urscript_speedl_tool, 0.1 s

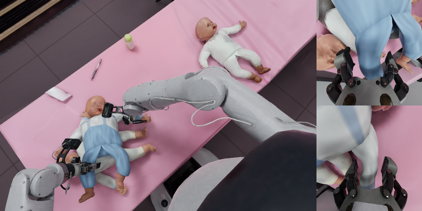R -167 881 165, -31 95 -8, 11 12 99, 72. L -307 790 -65, 28 95 13, 96 -28 -2, 94. Camera 924, 0 97 25, 100 0 0

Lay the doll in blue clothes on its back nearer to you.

speedl(in_tool([-0.001, -0.004, 0.002, 0.00, 0.00, 0.00]), a=5) # right
rq_move(104) # right
speedl(in_tool([-0.002, 0.000, 0.010, 0.00, 0.00, 0.00]), a=5) # left
rq_move(59) # left
